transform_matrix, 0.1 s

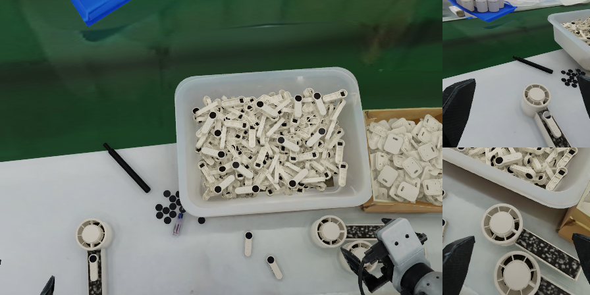R 170 -256 118, 61 33 -72, 44 -90 -3, 82. L 163 284 187, 89 -36 -26, -37 -93 2, 82. Camera 149 -11 867, 26 -2 -97, -10 -100 0
right matrix: 0.659 0.442 0.608 0.170 0.299 -0.896 0.327 -0.256 0.690 -0.034 -0.723 0.118; gripper: 0.082
left matrix: 0.252 -0.371 0.894 0.163 -0.078 -0.928 -0.364 0.284 0.965 0.022 -0.263 0.187; gripper: 0.082

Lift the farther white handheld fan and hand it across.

right matrix: 0.655 0.510 0.557 0.170 0.385 -0.860 0.335 -0.235 0.650 -0.005 -0.760 0.089
